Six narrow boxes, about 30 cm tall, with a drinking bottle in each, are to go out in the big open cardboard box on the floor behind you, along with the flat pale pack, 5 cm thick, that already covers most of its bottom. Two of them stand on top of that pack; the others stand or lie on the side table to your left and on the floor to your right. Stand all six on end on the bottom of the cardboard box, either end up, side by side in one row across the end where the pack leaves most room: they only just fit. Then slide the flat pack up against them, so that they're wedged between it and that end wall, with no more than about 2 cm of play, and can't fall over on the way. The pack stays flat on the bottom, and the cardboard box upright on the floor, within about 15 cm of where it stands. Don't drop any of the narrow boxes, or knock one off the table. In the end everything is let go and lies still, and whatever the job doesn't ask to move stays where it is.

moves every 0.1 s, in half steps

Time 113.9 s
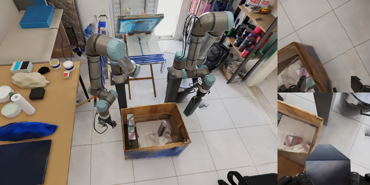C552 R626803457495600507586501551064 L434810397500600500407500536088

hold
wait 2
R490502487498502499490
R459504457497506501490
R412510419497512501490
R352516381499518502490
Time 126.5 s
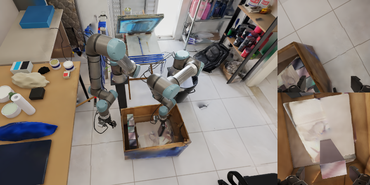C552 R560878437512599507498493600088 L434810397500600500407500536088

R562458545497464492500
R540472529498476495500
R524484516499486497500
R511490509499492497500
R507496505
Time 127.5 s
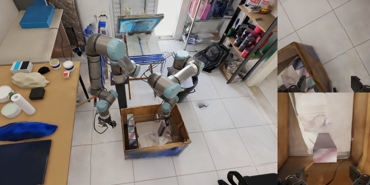C552 R566874442514599507484495599088 L434810397500600500407500536088

hold
R498512499
R498524499
R498536499
R499538502
R499542502
R499544502
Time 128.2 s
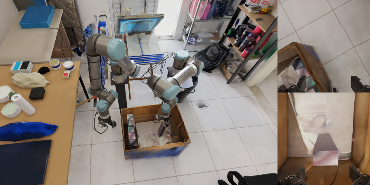C552 R566878442514599507485495599088 L434810397500600500407500536088

R497548501
R499544502
R497546503
R498546504
R498548504
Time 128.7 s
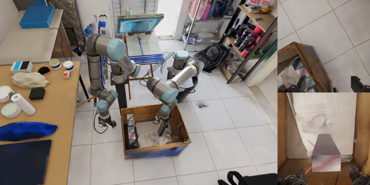C552 R566885442514599507485495599088 L434810397500600500407500536088

R498544504
R498544504
R497546503
R497548503
R497544503
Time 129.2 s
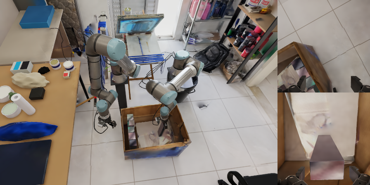C552 R565891442514599507485495599088 L434810397500600500407500536088

R498542504
R498540504
R498540504
R498538504
R499534502
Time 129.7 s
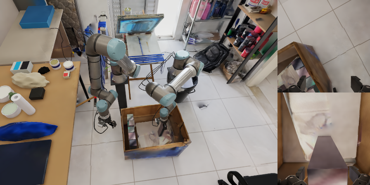C552 R565897442514599507485495599088 L434810397500600500407500536088

R499528502
R499520502500500500460
R501512503500500500460
R501508503502500501460
R501504503
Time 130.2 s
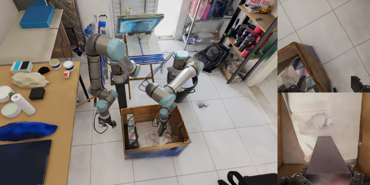C552 R565899442514599507485495599070 L434810397500600500407500536088

R501504503502500501460
R501498503500500500460
R501498503500500500460
R501498503500500500460
R502498501500500500460
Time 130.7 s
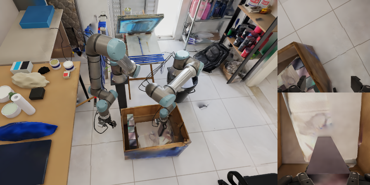C552 R565899443514599507485495599063 L434810397500600500407500536088

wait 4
R500486500
R500474500
R500472500
R500464500
R500460500
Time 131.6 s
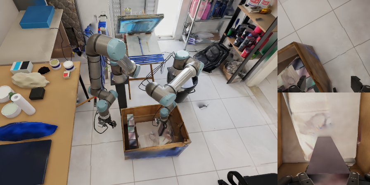C552 R565896443514599507485495599063 L434810397500600500407500536088

R498464499
R498474499
R498484499
R500492500
R500496500
